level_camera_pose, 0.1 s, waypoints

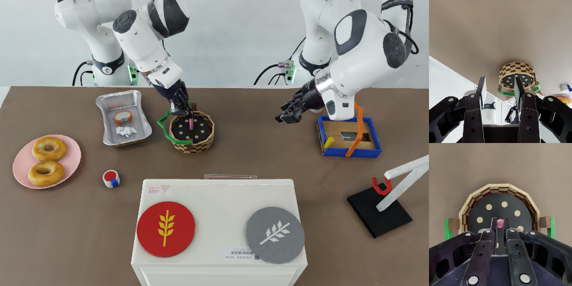R -56 783 690, 43 90 -5, -8 -2 -100, 10. L 213 698 625, -45 85 26, -47 2 -88, 40. Camera 887, 2 80 59, 100 -3 0
R486696423543590495492498400010 L553675406455585526453502412040

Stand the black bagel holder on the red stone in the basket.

R486697422543590496492499400000 L559680405485593533420508441040
